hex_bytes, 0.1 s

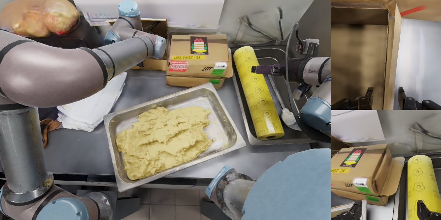R 351 535 425, -35 71 62, 94 29 19, 87. L -146 721 638, 0 100 5, -4 5 -100, 43. Camera 769, -2 90 44, 100 3 0

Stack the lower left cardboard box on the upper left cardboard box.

800800800800800800000800800800800800800F7A
